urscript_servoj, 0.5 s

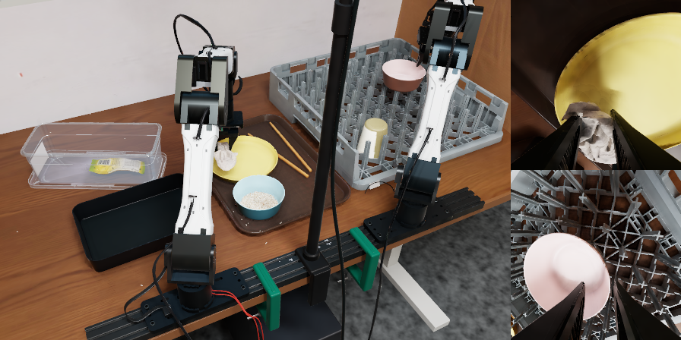R joints -43 127 127 -78 -13 -7, 362 -557 166, 29 2 -96, -55 -81 -19, 28. L joints -30 135 114 -74 0 -8, 385 35 49, -5 3 -100, -37 -93 -1, 28. Camera -550 377 811, 69 -32 -64, -42 -91 0
servoj([-0.7477, 2.2240, 2.2096, -1.3537, -0.2274, -0.1264]) # right
rq_move(179) # right
servoj([-0.5189, 2.3500, 1.9910, -1.2891, 0.0024, -0.1459]) # left
rq_move(179) # left

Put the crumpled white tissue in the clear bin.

servoj([-0.5248, 1.7527, 1.6927, -1.2737, -0.2923, 0.1387]) # right
rq_move(178) # right
servoj([-0.2677, 2.1625, 2.1851, -1.4797, 0.0075, -0.4818]) # left
rq_move(186) # left
